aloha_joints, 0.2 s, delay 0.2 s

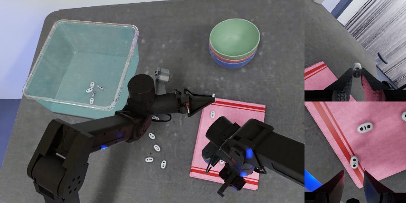R joints 46 98 65 -57 2 -6, 209 -98 50, 0 -1 -100, 78 -63 0, 25. L joints -24 113 59 46 56 -36, 377 -27 149, 15 -99 -8, -69 -16 71, 11. Camera 2 -7 844, 47 17 -87, 7 -99 -15
[-0.423, 1.979, 1.038, 0.796, 0.986, -0.637, 0.12, 0.800, 1.703, 1.127, -0.988, 0.034, -0.098, 0.29]

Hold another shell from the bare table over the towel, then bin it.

[-0.273, 1.743, 1.184, 0.001, 0.859, -0.248, 0.00, 0.800, 1.703, 1.127, -0.988, 0.034, -0.098, 0.30]
